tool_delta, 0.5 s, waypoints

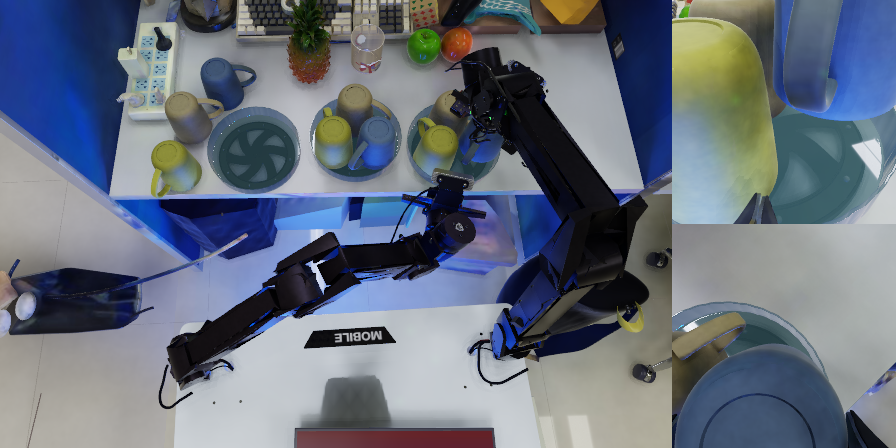R 304 771 470, 35 86 38, 75 -1 -66, 77. L 234 871 394, 26 24 94, 97 -4 -25, 0. Camera 925, 0 95 32, 100 0 0

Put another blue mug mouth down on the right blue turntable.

R485498529501501501488 L488498500500497504500
